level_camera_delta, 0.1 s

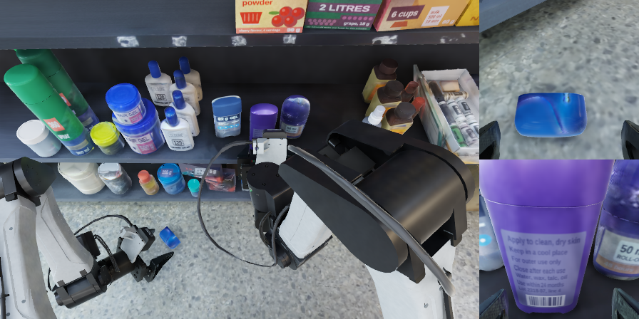R 58 523 359, 1 23 97, 100 -5 0, 71. L -208 770 224, 64 49 59, 69 -4 -72, 83. Camera 554, 0 85 53, 100 0 0

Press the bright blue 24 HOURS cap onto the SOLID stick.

R500479473503500501501 L510520518502499501501
